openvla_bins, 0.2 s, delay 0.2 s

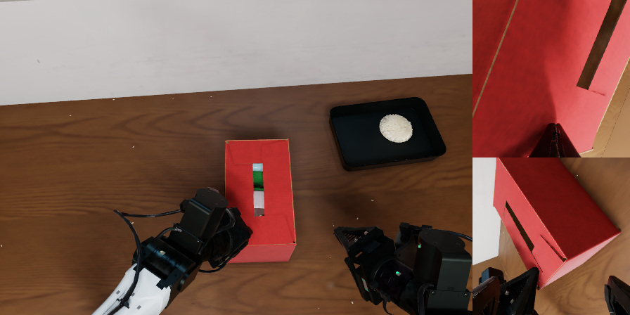R 193 159 674, -44 -27 86, 36 82 44, 70. L 23 146 756, 59 -1 81, 60 -66 -44, 0. Camera 896, -1 -47 -88

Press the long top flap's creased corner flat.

128 128 128 128 128 128 195 128 128 128 127 129 128 0
